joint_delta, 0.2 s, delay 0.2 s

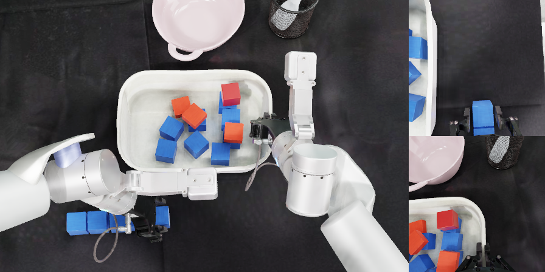R joints 17 17 -29 -99 67 45 -55, 505 -114 64, 65 8 -76, -4 -99 -14, 4. L joints -86 38 118 -99 -48 36 -26, 358 82 36, 1 -34 -94, -100 -2 0, 40. Camera 91 22 1110, 35 -2 -94, -6 -100 0

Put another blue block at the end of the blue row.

R500500500500500500500496 L481517478467469542508501
